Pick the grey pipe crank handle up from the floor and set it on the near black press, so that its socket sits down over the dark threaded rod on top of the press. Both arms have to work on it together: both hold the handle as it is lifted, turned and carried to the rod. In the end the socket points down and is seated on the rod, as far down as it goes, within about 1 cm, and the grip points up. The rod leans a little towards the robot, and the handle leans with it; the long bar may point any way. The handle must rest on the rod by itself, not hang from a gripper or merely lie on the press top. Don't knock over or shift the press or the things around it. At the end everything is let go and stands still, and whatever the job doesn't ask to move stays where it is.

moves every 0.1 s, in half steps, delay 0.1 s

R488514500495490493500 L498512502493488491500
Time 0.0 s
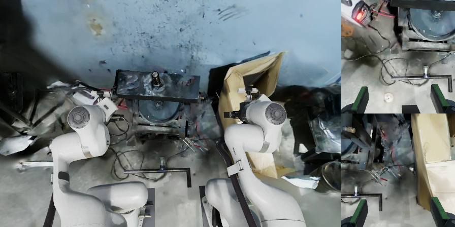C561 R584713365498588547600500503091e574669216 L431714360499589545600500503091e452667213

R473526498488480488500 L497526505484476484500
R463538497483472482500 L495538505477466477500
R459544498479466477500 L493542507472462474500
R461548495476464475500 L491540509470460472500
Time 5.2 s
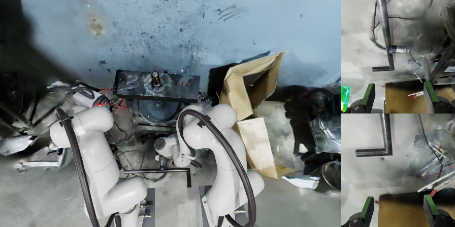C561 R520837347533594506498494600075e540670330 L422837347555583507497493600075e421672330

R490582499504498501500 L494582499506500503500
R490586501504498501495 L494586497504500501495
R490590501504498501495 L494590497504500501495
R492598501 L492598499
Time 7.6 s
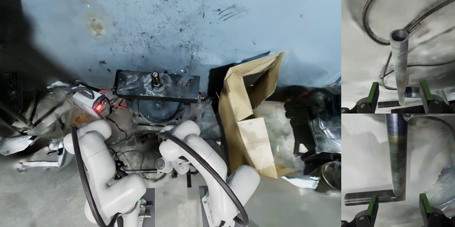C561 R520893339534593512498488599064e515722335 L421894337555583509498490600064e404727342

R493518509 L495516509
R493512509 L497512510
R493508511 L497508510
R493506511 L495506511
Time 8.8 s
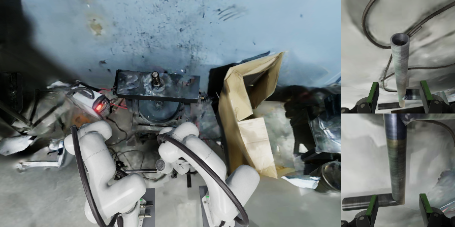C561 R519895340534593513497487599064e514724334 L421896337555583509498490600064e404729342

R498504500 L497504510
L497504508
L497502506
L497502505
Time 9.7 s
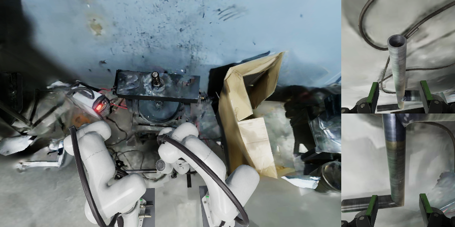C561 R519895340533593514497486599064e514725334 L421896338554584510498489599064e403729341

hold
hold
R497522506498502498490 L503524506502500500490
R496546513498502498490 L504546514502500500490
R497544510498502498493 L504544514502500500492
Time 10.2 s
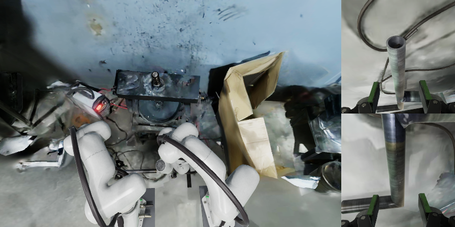C561 R518896340533593514497486599057e514726334 L421897339554584511498488599058e403730341

R501554508 L505554509
R505554505 L507554507
R505554507 L507552505
R505540505 L505540505
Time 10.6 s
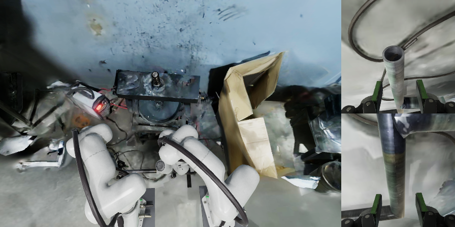C561 R518903341533593515498485599054e514732334 L422904340554583512498487599054e404736340

R505536505 L505534503
R507530505 L505530503
R507526505 L505526503
R506524503 L505524503
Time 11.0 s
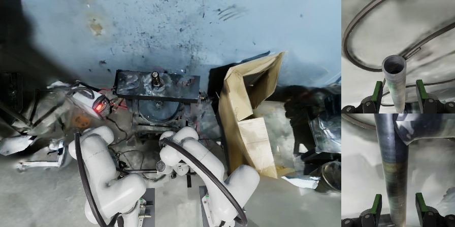C561 R519908342533593515498485599054e515738334 L423909340554583512498486599054e404741339

R508524503 L506524503
R508522503 L506522501
R508522503 L506522501
R506518503 L504518501
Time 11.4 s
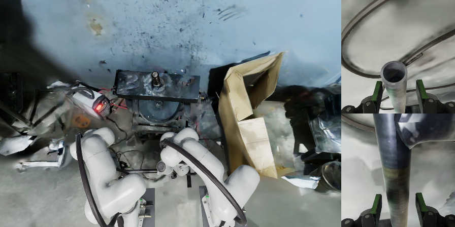C561 R519911342533593515498485599054e516741333 L424912341554583513498486599054e405744339

R506512503 L502512502
R505508503 L500508500
R505504503
R505502503
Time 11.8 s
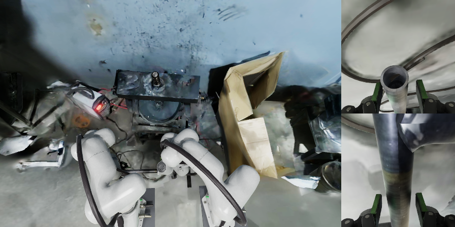C561 R519913342533593515498485599054e517742333 L424914341554583513498486599054e405746339

R505502503
R505500503
R504500501
hold
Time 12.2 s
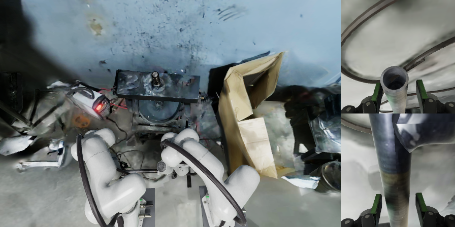C561 R520913342533593514498486599054e517743334 L424914341554583513497486599054e405746339

hold
hold
hold
hold
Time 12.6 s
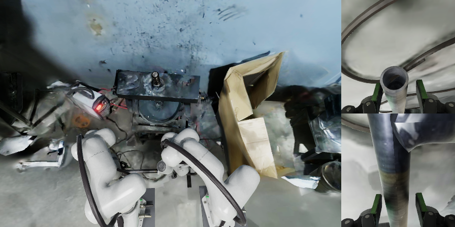C561 R520913343533593514498486599054e517743334 L424914341554583512497487599054e406746339

hold
L497500496
R502500500500500498460 L497498496500500500460
R500500500500500500460 L498498498500500500460
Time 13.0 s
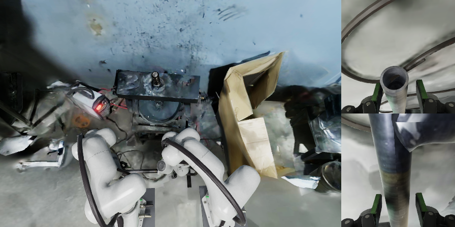C561 R520913342534593513498487599052e518743335 L425914341553584512497488599053e406746339

R500500500500500500460 L500498500500500500460
R500500500500500500460 L500498500500500500460
R501500504502500500467 L503498504502500500467
R501500504502500500467 L503498504502500500467
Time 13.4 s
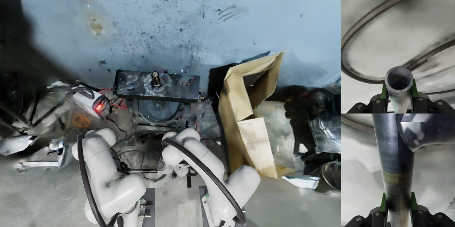C561 R520913342534593512498487599033e518742335 L424914340553584512497488599034e406746339

R501500504502500500467 L503498504502500500466
L503498504
L503498504
L503498504
L503498504
R499458496498500500490 L501456496498500500490
R500418488 L503414490
R501376482494502501490 L502370484494502501490
R501340478492502501490 L503336481492502499490
R504354485494502501490 L506356487494502499490
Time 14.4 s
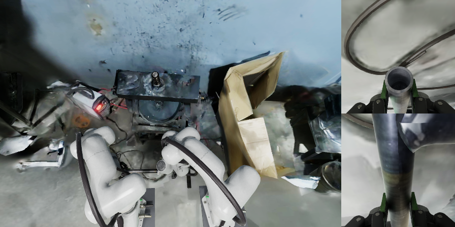C561 R519909341533594511499489599033e518738335 L424909339552585510498490599034e406740340

R508340485492502501490 L510346486494500499490
R511332480490502501490 L511340480492500497490
R511360478492502501490 L513370478492500497490
R512390482492500501490 L513402480494500497490
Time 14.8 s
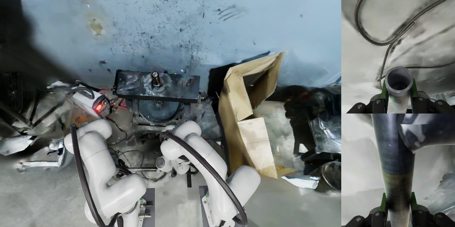C561 R519894340533594509499491600033e517724337 L423892339552585508499492600034e405725342

R510420482 L512432484
R508440485 L510454482
R506450485 L508466485
R505454489 L507468489
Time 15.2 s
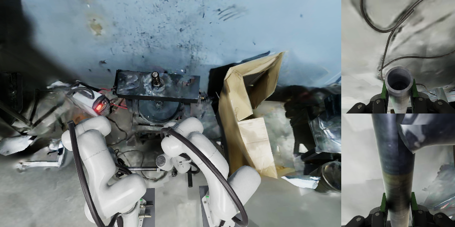C561 R520888339533594508499492600033e518717338 L424886339552585507499493600034e406718343

R503454492 L505468491
R501454494 L503470494
R501454494 L503470494
R501410492494502501490 L503422492495502497490
R501364490492502501490 L503376492492502497490
R501322492490502503490 L503332495490502497490
